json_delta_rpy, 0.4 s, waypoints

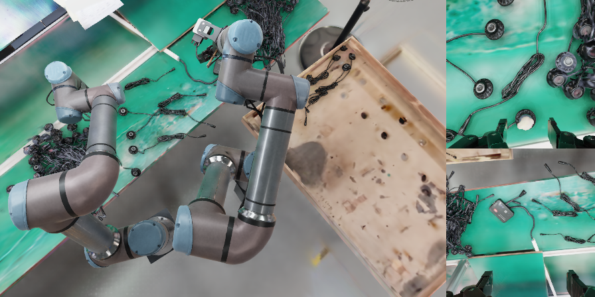R 375 -283 583, 49 -1 -87, -3 100 -2, 88. L 585 185 245, 0 0 -100, 1 100 0, 53. Camera -97 -16 1508, 19 -12 -97, -53 -85 0

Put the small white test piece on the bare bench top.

{"left": {"position": {"x": 19.6, "y": 0.8, "z": -62.6}, "rotation": {"roll": 0.0, "pitch": 0.1, "yaw": 0.0}}}
